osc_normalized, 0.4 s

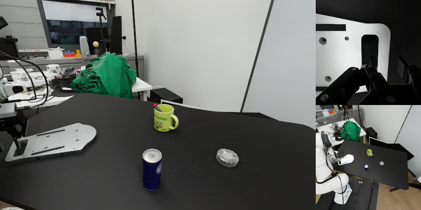R 363 295 36, -3 -1 -100, -62 79 1, 40. Camera 43 -263 408, 89 17 -43, 20 -98 3

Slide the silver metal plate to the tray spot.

[-0.010, -0.008, -0.066, 0.006, 0.001, 0.003, 0.09]
